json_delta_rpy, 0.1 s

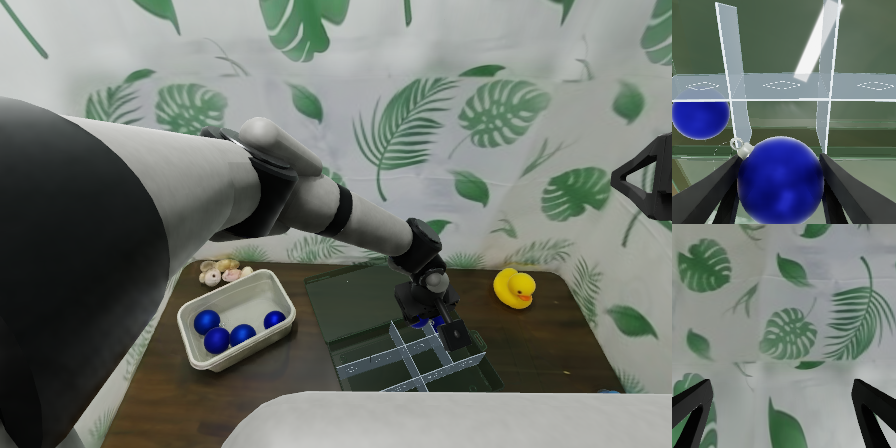R 319 -259 516, 79 -2 -61, 2 100 0, 89. L 403 -105 105, 1 0 -100, -33 94 -1, 47. Base. Camera 62 60 708, 71 0 -71, 1 -100 0

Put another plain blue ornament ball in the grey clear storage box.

{"left": {"position": {"x": -0.8, "y": 1.8, "z": -8.5}, "rotation": {"roll": 0.5, "pitch": 0.1, "yaw": 0.1}, "grip": 0.47}}
